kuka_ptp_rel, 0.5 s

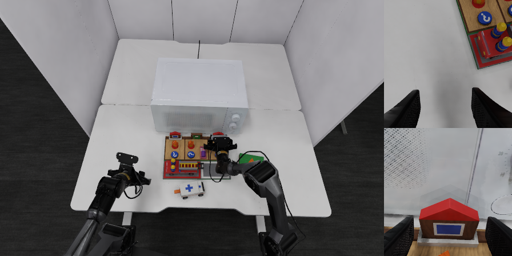R joints 35 127 -61 46 -47 -23, 482 -103 54, 92 3 -40, 3 -100 1, 71. L joints -13 54 -35 -1 45 2, 226 260 192, 52 -11 -85, -21 -98 0, 50. Camera -93 47 1073, 52 -1 -85, 2 -100 2

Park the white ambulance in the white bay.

R: PTP_REL {A1 -0.78, A2 -20.21, A3 10.10, A4 -11.99, A5 31.54, A6 -6.34}
R: GRIP(71.8)
L: GRIP(49.6)
